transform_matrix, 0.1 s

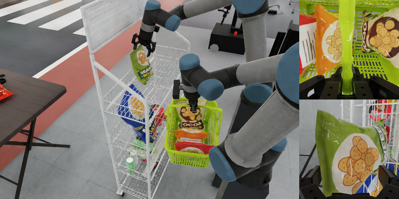R 678 -205 1066, 25 -1 -97, -97 2 -25, 80. L 278 86 987, -14 -23 -96, 24 -95 19, 5. Camera 186 848 1649, 30 -72 -63, -92 -38 0
right matrix: -0.026 -0.967 0.254 0.678 -1.000 0.024 -0.010 -0.205 0.004 -0.255 -0.967 1.066; gripper: 0.080
left matrix: 0.959 0.243 -0.145 0.278 0.208 -0.952 -0.226 0.086 -0.193 0.186 -0.963 0.987; gripper: 0.005

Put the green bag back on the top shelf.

right matrix: -0.026 -0.950 0.313 0.685 -1.000 0.024 -0.009 -0.205 0.001 -0.313 -0.950 1.075; gripper: 0.079
left matrix: 0.985 0.033 -0.167 0.294 -0.018 -0.957 -0.291 0.104 -0.169 0.289 -0.942 0.987; gripper: 0.000
